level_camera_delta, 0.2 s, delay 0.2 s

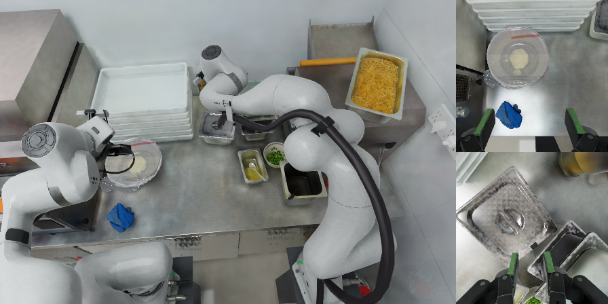R -40 867 785, 7 98 20, 65 -20 74, 36. L -389 704 439, -4 89 46, 100 1 8, 91. Camera 1099, -2 85 53, 100 2 0

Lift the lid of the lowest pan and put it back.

R478587501485440514500
